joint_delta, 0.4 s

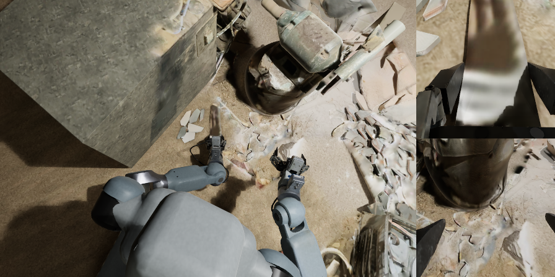R joints -86 38 19 137 59 -31 38, 420 -213 373, 81 12 -57, 15 -99 0, 101. L joints 57 -80 25 -67 -51 -13 -60, 430 108 16, 69 30 -65, 41 -91 2, 65. Camera 115 6 1428, 20 9 -98, 42 -91 0

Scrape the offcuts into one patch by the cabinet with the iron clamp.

L494500503502498497500461
